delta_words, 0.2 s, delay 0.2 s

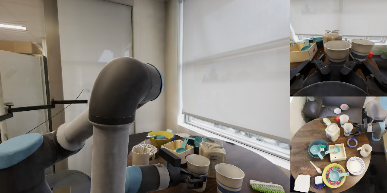R 190 341 527, 86 21 47, 48 0 -88, 85. Camera 409, 0 8 100, 100 1 0

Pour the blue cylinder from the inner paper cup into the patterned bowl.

R right 23 down 6 away 12 tipaway 0 close 11
